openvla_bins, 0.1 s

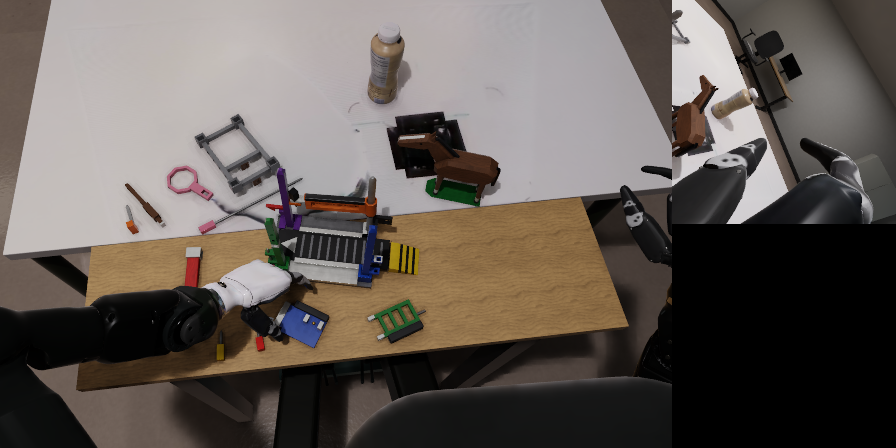R 380 -56 649, -59 -72 37, 36 -65 -67, 27, tips -1 92 171, -1 139 179, -14 100 120, -32 100 120, -50 102 118. L -71 144 848, 46 60 65, 47 -79 39, 82, tips -2 76 169, -9 168 173, 7 102 116, 26 106 115, 44 111 111. Camera 872, 0 -45 -90

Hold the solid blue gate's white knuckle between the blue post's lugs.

128 128 128 128 128 128 81 128 128 128 128 128 128 128 128 128 128 128 128 128 128 128 126 128 130 129 126 128 214 128 128 128 128 128 128 128 128 128 128 128 128 128 128 128
